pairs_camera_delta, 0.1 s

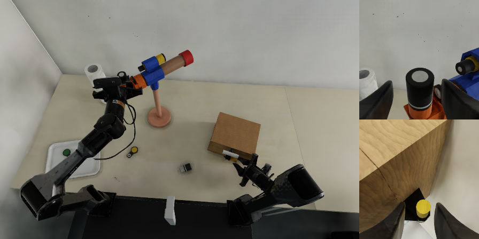R 276 201 980, -49 -39 78, -27 92 29, 31. L -215 -141 747, -9 -73 68, 100 -9 3, 51. Camera 1021, 1 -48 -88

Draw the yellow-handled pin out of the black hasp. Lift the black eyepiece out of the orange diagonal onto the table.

R: position x=-4 y=-1 z=+9 rotation rx=-0.7 ry=+0.2 rz=-0.6 grip=-1 | L: position x=+3 y=-9 z=+7 rotation rx=-0.1 ry=+1.6 rz=+0.9 grip=-1
